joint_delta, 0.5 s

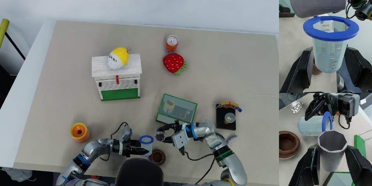R joints -49 -63 41 -4 30 -22 69, 238 -61 138, -6 87 -49, 74 37 57, 39. L joints -9 49 -15 -22 -67 37 -38, 196 -2 86, 4 -99 -13, -75 -12 65, 44. Camera -34 12 1058, 44 3 -90, 7 -100 1

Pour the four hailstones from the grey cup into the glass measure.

R357674548589317442498490 L497494489507493507483489
